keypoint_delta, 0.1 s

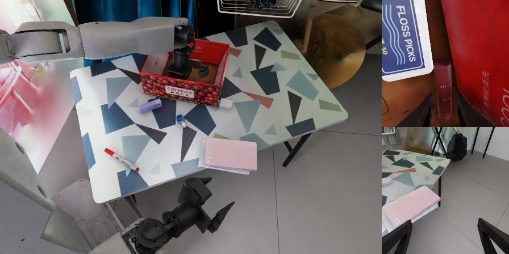R 73 696 225, 76 30 58, 62 -6 -78, 83. L -40 829 682, -8 95 -30, -37 -30 -88, 29. Camera 869, 0 86 52, 100 0 0

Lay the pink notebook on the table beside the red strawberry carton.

R509537505501498496494457531 L526461506513505508518498497
